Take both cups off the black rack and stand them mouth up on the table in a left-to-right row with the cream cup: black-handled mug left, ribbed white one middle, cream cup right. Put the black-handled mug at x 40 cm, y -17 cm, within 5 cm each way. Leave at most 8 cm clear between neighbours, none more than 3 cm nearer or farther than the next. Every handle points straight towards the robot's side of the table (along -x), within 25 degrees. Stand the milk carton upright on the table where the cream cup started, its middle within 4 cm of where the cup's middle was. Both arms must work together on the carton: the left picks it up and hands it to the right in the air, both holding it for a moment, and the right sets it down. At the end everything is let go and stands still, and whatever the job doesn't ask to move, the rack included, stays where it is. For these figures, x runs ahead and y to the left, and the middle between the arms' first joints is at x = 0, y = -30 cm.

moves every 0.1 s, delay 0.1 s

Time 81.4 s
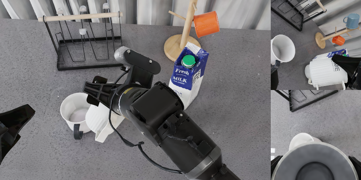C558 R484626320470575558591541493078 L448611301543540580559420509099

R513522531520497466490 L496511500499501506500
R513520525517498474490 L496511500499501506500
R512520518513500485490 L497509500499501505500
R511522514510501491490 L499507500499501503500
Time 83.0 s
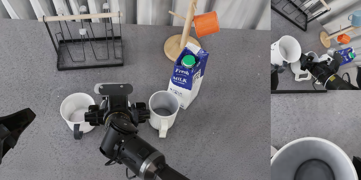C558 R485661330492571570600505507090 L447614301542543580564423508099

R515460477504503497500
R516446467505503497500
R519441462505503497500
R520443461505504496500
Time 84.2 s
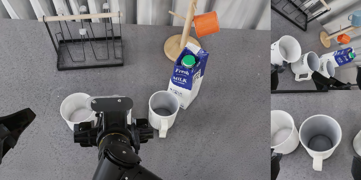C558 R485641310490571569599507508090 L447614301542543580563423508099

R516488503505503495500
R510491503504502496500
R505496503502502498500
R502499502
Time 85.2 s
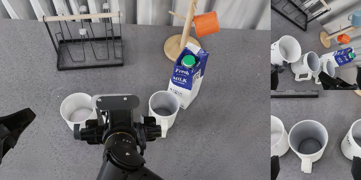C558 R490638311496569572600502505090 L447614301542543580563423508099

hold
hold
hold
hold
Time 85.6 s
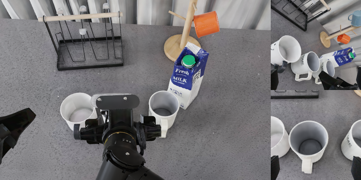C558 R490638311495569572600502505090 L447614301542543580563423508099

hold
hold
hold
hold
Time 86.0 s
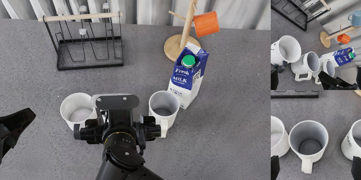C558 R489638311496569572600502505090 L447614301542543580563423508099

done
